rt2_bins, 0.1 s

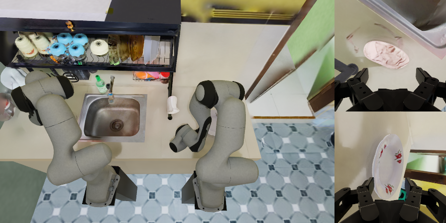R 373 -310 104, 59 -67 -45, 30 -34 89, 56. L 396 737 113, 1 -2 -100, -80 -60 0, 85. Camera -172 -46 1312, 49 0 -87, 4 -100 2

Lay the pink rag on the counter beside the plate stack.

0 128 128 128 128 128 128 76 129 128 126 127 128 142 0
